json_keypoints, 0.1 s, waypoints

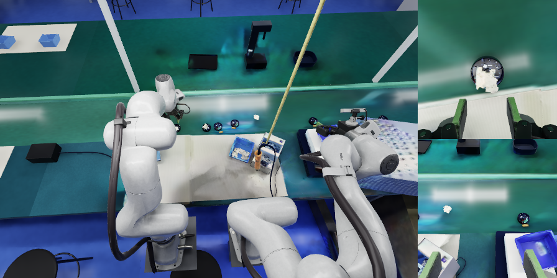R 352 -546 390, 84 1 -55, 1 -100 0, 86. L 625 171 99, 0 -1 -100, -16 -99 1, 45. Camera -178 6 1176, 52 -3 -85, -6 -100 0
{"right": {"points": [251.6, -547.6, 455.6, 351.4, -493.7, 389.8, 352.6, -599.3, 389.9]}, "left": {"points": [624.9, 172.5, 218.7, 619.7, 139.5, 99.0, 629.7, 203.4, 98.4]}}

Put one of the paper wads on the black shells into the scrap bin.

{"left": {"points": [623.5, 173.3, 220.0, 618.5, 140.5, 100.2, 628.4, 204.2, 99.8]}}
